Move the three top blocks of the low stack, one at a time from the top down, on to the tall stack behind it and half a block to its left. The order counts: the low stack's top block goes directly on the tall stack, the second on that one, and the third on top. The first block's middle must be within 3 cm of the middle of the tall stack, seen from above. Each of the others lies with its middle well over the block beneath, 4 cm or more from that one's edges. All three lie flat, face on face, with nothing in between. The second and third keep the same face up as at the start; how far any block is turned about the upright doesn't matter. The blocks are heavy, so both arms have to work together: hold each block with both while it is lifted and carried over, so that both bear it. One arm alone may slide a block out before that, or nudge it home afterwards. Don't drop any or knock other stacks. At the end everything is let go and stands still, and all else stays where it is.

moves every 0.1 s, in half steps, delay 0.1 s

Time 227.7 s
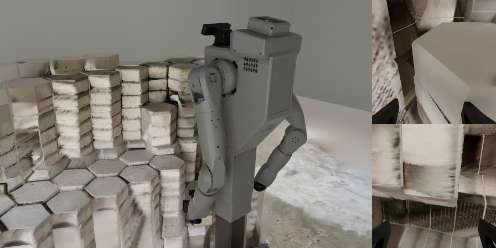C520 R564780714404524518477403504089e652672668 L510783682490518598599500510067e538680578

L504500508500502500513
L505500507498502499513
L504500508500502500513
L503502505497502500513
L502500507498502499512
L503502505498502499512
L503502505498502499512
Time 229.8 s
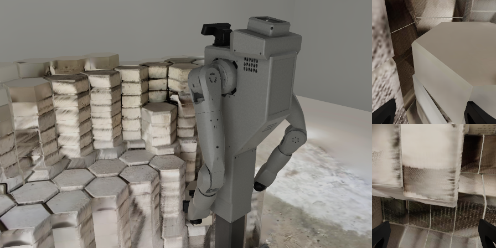C520 R564780714404524518477403504089e652672668 L510783682490517598600500510070e537680577

L511502512497500500518
L514502512497500500518
L517502511498502499518
L518502513498502499518
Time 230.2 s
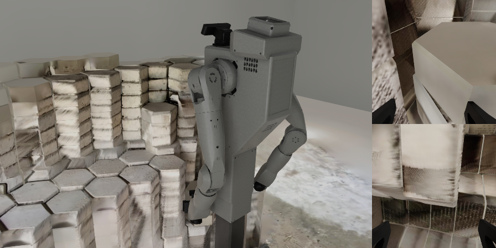C520 R564780714404524518477403504089e652672668 L510783682490517598599500510071e537680577

L518500513498502499518
L518500513498502499518
L518502513498502499518
L518502513498502499518
L520500514498502499518e499500502
L520500514498502499518
L518502513498504499517
L515500513498506499515
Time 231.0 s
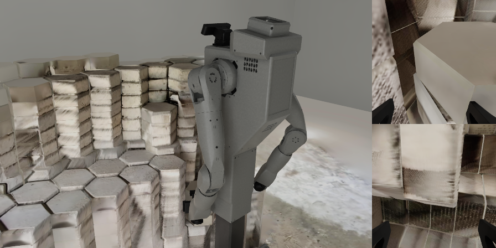C520 R564780714404524518477403504089e652672668 L510783682488517598599500512074e537680576

L514500514498506499515
L514500514498504499514
L514500514498504499512
L514500514498504499512
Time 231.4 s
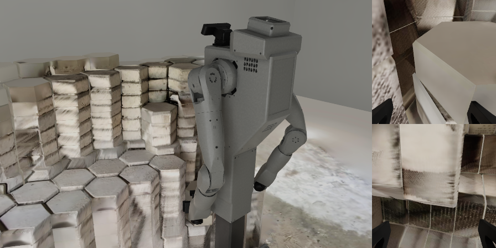C520 R564780714404524518477403504089e652672668 L510783682489518598599500511077e537680576

L514500514498504499512
L514500514498504499512
L514500514498504499512
L514500514498504499512
L514500514498504499512
L514500514498504499512
L514500514498504499512
L514500514498504499512
L514500514498504499512
L506500508500500500482
L499498502500498500482
L499496504501508498481
L497496497503518500495
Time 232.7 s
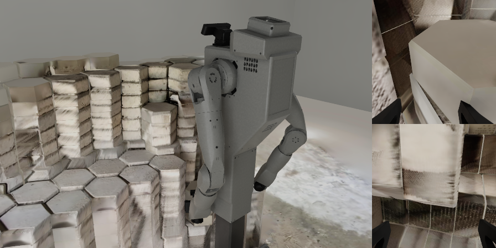C520 R564780714404524518477403504089e652672668 L511783683490519598599500510058e536680577

L497496497502526501492
L491496498502526501494
L490496497502524501491
L488498498502524501494
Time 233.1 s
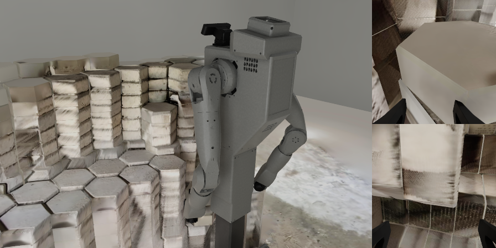C520 R564780714404524518477403504089e652672668 L513783684507518598600499493048e531681577

L488500495502514501500
L488500495
L492498494502498501511
L492498494500496500511
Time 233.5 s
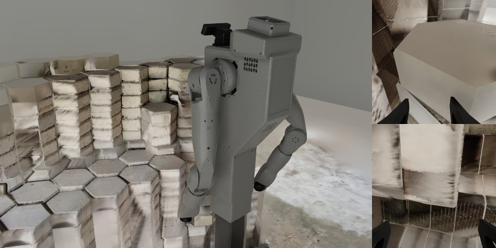C520 R564780714404524518477403504089e652672668 L511783685517518597599500483044e526681578

L495498493500498500515
L495498493500498500510
L498498493503496500514
L501500493503496500512
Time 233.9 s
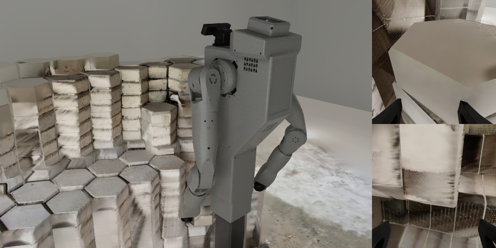C520 R564780714404524518477403504089e652672668 L513783684517519597599500483058e526681577

L504500493502496501519
L505500491500498500518
L508500491500500500525
L511500491500500500521
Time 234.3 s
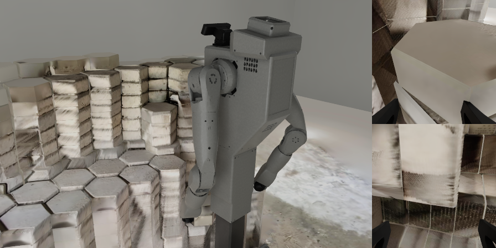C520 R564780714404524518477403504089e652672668 L513783684515518597599500485066e527681577

L508500494500500500521
L502500494501498498515
L494498498501496498505
L491496498
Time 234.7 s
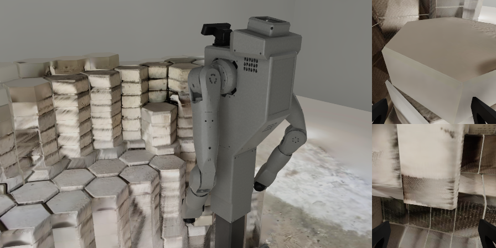C520 R564780714404524518477403504089e652672668 L516783683517519597598500483088e528681576

L491496498
L491498498
L491496498
L491496498
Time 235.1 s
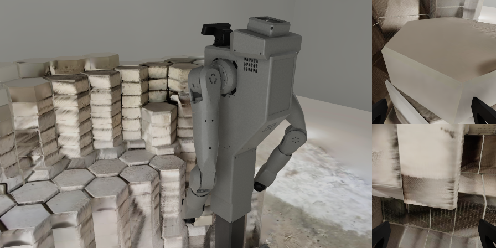C520 R564780714404524518477403504089e652672668 L516783683517519597599500483088e528681576

L491498498
L494498498
L496498499
L496498499
L496500499
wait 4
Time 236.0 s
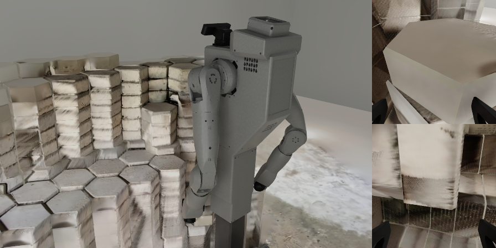C520 R564780714404524518477403504089e652672668 L516783683516519597599499484088e528681576

L500500487500500500481
L501500474500500500481
R492504501502502501500 L514490449500504516473
R482508503 L533480433501508533486
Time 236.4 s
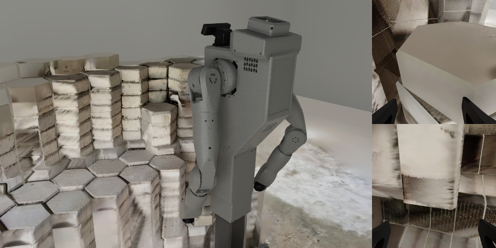C520 R564781714405524518476403504089e652672668 L512781682512517598599502487065e528680574

R479506503500502503500 L543482439500510537491
R478502505 L543490458499510536500
R485500506 L531490484500510537500
R487502503 L529486503503510537500e490492478
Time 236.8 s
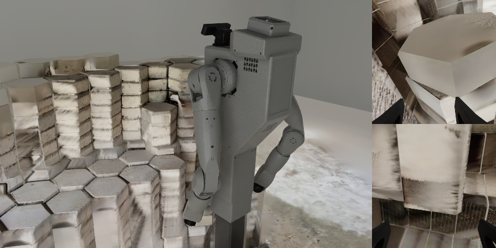C520 R562782714405523519478403504089e649673668 L515778672510519598595528485053e531677563

R493502499500500503500 L520486507503508537500e478494479
R493502499 L523492501499510538500
R490502499 L510494498499508538506
R489502501 L518492500502508538506
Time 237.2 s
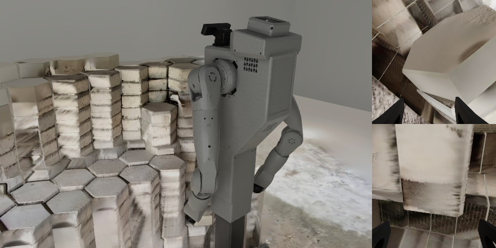C520 R561783715404522519479402504089e647674668 L515774674508517598583553484054e529676560

R490500502 L528496500499508538510
R490500502 L528502500499508538507e485496490
R492500501 L526504501500508537513e483500496
R492502501502500501500 L519510503499510538510
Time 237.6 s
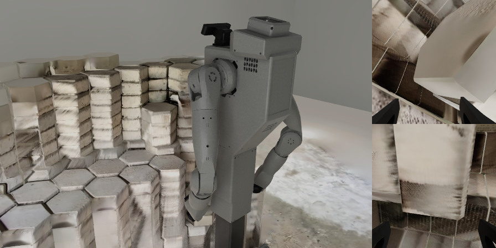C520 R560783715404522519479402504089e646675668 L517771675505516599566574484065e527675558

R493502499 L502510507501506540514
R493502499 L509508511501506540510
R492500501 L518510510501508540514
R493500502500502503500 L519510508501506540510
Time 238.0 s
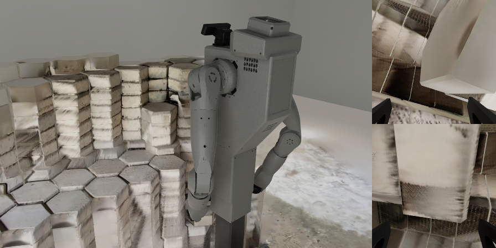C520 R559783715404521520479402504089e645675668 L516772676503515599543589485082e525676559

R485502503 L517510504498506524506
R476504503 L514508502496504507500
R472502505 L514506499
R479498506 L517506499
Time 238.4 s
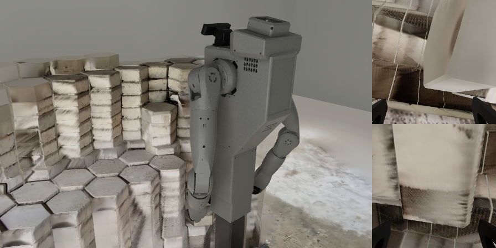C520 R557784715404520521480402504089e643676669 L516772677503515599530594485089e524676560

R485500506 L517508499
R487504503 L517508499
R483506501 L514504499
R479504503 L507504498
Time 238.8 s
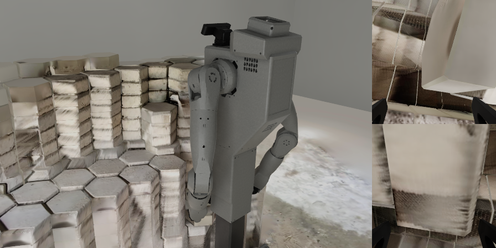C520 R554784716404520521480402504089e641677669 L517773677504516599530594484089e524676560

R481502505 L503502500
R489500501500498500460
R494500500500498500460 Le512500502
R498500499500500500460 Le512500502
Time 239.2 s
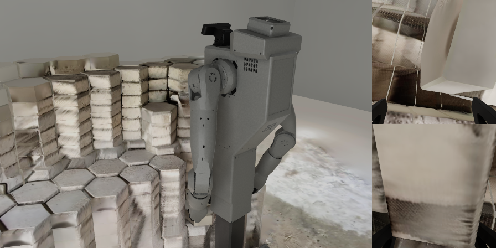C520 R551785717404520521481402504075e638677670 L517773677504516599529594483089e524676560

R498500499500500500460
R498500499500498500460 L508500499
hold
hold
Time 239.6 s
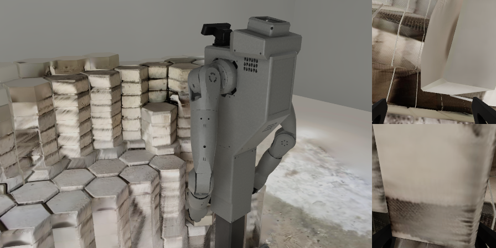C520 R551785717404520521481402504075e638677670 L518773677505516599529594483089e525676560

hold
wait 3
R499496502500500497490
R496492502498500496490
R497492500497500495490
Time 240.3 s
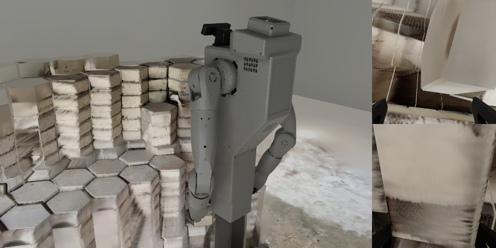C520 R551784717404520520480402504075e639677670 L517773677504516599529594484089e525676560

R497490500495502496490
R496490502
R496492505495500496490
R495490506
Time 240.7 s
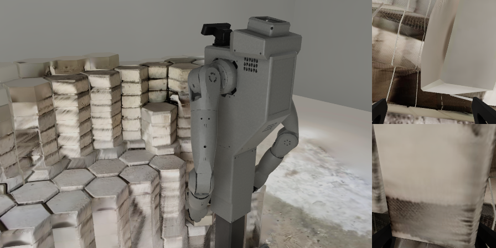C520 R551783716405523520478403505075e642676669 L517773677504516599529594484089e525676560

R495488506
R495488506496502499490
R495488503
R492486504496502499490
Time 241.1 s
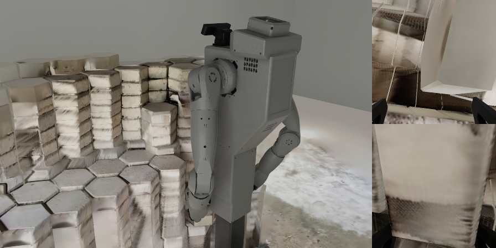C520 R551782716405526519475403506076e644675668 L517773677504516599529594484089e525676560

R492486506
R491482505494502498490
R492480506494502498490
R491478508493502499490 Le512500502
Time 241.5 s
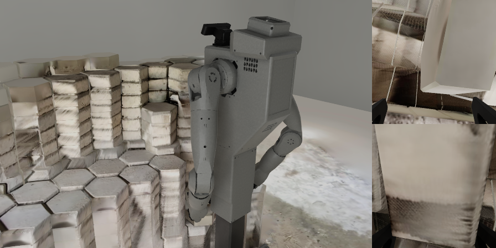C520 R551781716406529518472404507076e647674668 L517773677504516599529594484089e525676560

R489476509493502499490 Le513500503
R488472511491502498490
R487468512490504499490 L506500500
R486464514490504499490
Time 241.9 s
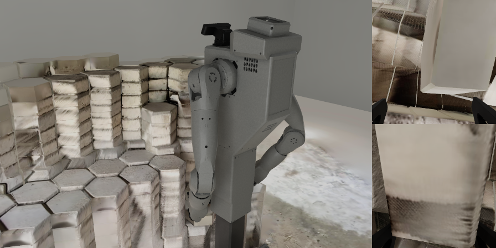C520 R550779716407534517467406508076e650673667 L517773677504516599529594484089e527676561

R486462514489506501490
R484462516489506501490
R487464515489506504490
R487466518491506505490
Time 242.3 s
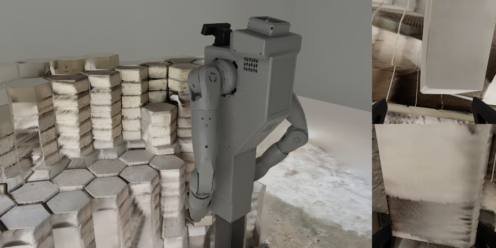C520 R549776716410540516462408511076e654671666 L517773677504516599529594484089e527676561

R487464518489506507490
R486462520489506507490
R485460521491508508490
R486464522492508509490
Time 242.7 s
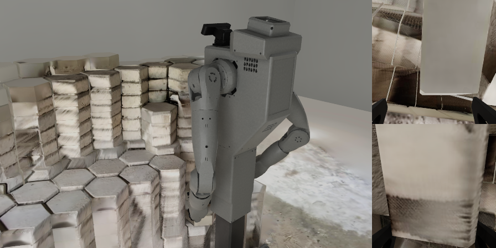C520 R548775716411544514458410514076e655670666 L517773677504516599529594484089e527676561

R488468521494508510490
R489470522495508512490
R491470524495508512490
R489470525495508512490
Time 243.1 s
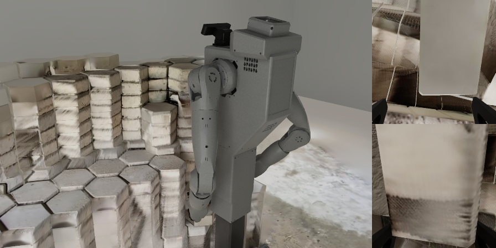C520 R548774716412545514457411515076e656670665 L517773677504516599529594484089e527676561

R491470524495508512490
R491472524498506512490
R491474524501506511490
R492476522502506510490
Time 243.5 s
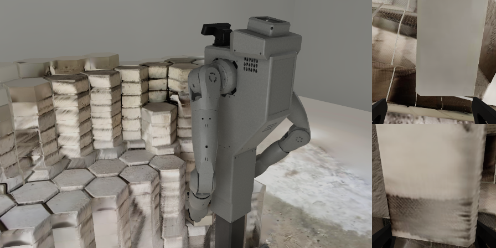C520 R547774715412545513458411517076e656670665 L517773677504516599529594484089e527676561

R492476522502506510490
R492476522502504510490
R492476522502504510490
R492476522502506510490
R492476522502506510490
R494476523502506510490
R494476523502504510490
R494476523502504510490
R494478523502506510490
R492474522502506510490
R492470522502506510490 L500498500
R492468522502506510490 L500496497
R492466522501504511490 L500496497
R492464522501504511490 L500498497
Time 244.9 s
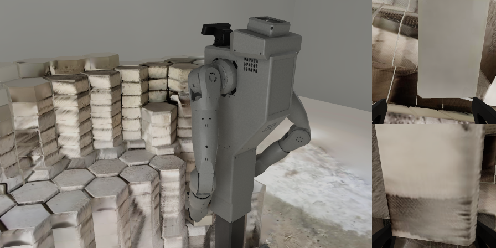C520 R547774715412545513457411518076e656670665 L517772677504516599529594484089e527676560

R492462522503504513490 L500498497
R492462522503506513490 L498496499
R493460520503506513490 L497496497
R492458522504504514490 L497498495
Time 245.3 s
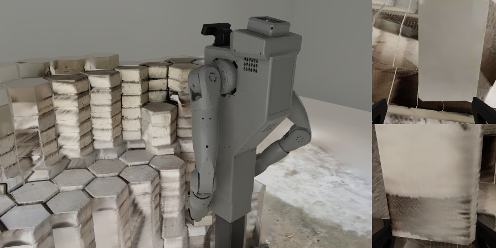C520 R547773715412546513456412519076e657669664 L518772677504516599529594484089e527676560

R492458522504504514490 L497498495
R492456525505504512490 L497498495
R491454526507502514490 L498498496
R491458526507502514490
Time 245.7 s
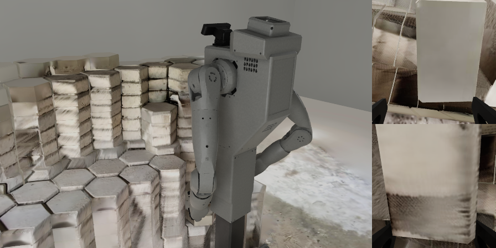C520 R547772714413547513456413521076e658669664 L518771677504516599529594484089e527676559

R490460531508502515490
R490460531510502513490
R490460531510502513490
R490460531510502513490
R490460531510502513490
R490460534510502513490
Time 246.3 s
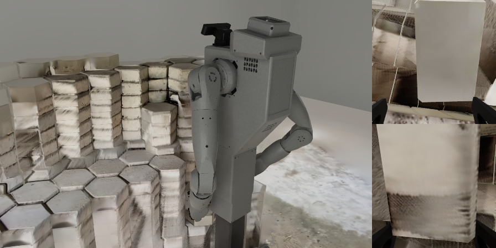C520 R547772713413547513456413521076e658669664 L518771677505516599529594484089e527676559

R490462534510502513490
R490462531510502513490
R489462532510502513490
R490462534510502513490
R489462532510502513490
R489462532510502513490
R500500500500500500490
hold
R499504504
R500514506
R499512507
R499508507
R499506507
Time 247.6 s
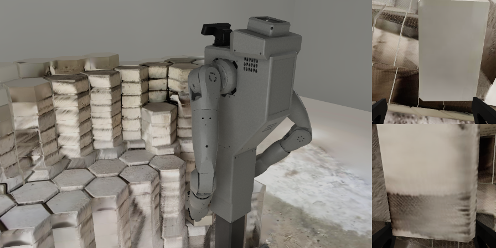C520 R548772713412545513458412521076e658669664 L518771676505516599529594484089e527676559

R499506507
R498506509 L496508505496498502500
R499506507 L492518509493496502500
R499504507 L491520514490494502500
R499504507 L494520516490494502500
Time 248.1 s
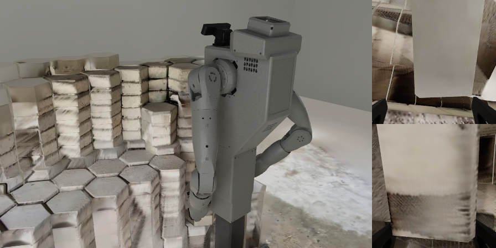C520 R548773713412545513458412521076e658669664 L517773676504518598528594481089e527676559

R499504507 L499512523496496502500
R499504507 L498508530
R499504507 L496506536
R498504506 L495504540
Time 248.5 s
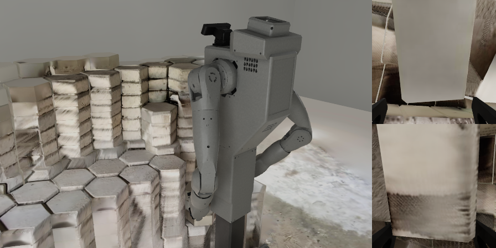C520 R548773713412545513458412521076e658669664 L517776679501523597528593478089e529677562

R498504506 L499506538
R499504507 L500506537
R498504506 L501504524
R498504506 L500502521
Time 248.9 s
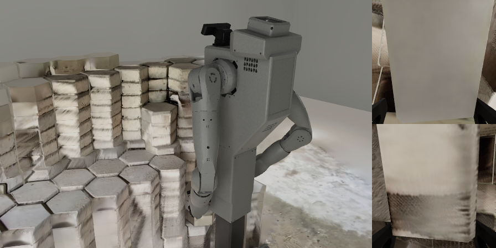C520 R548773713411545513458412521076e658669664 L516777686500523597528593478089e529679568

R499504507 L502504520
R498504506 L500504521
R498504506 L502500520
R499504507 L500500518
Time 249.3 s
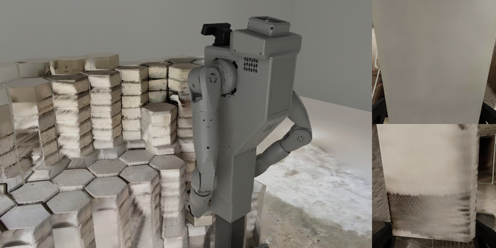C520 R548773713411545512458412521076e658669664 L516778688500523597528593478089e529679571

R498504506 L500504516
R498504506 L500504518
R498504506 L500502521
R498504506 L503500515
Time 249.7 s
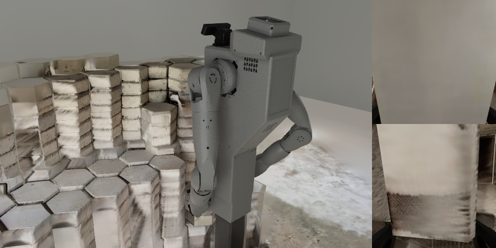C520 R548773713411545512458412521076e657669664 L516779690500523597528593478089e529680573

R498504506 L501500508500500500460
R498504506 L502500504500500500460
R499504507 L499494504503500500460
R498504506 L500496503503500500460
